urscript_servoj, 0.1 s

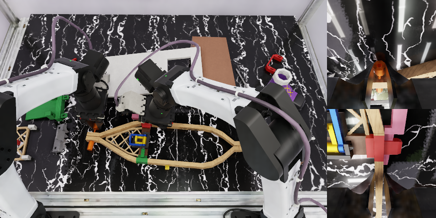R joints 43 120 87 -46 -12 -43, 291 -18 19, 0 26 -96, 100 -5 -1, 13. L joints -21 110 70 -48 0 -15, 291 191 15, 5 -2 -100, -10 -99 1, 19. Camera -10 -11 724, 45 -1 -89, 0 -100 1
servoj([0.7464, 2.0983, 1.5115, -0.7944, -0.2039, -0.7495]) # right
rq_move(216) # right
servoj([-0.3642, 1.9195, 1.2248, -0.8354, 0.0018, -0.2559]) # left
rq_move(200) # left

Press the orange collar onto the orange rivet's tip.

rq_move(255) # right
servoj([-0.3703, 1.8958, 1.1969, -0.8296, -0.0189, -0.2789]) # left
rq_move(240) # left
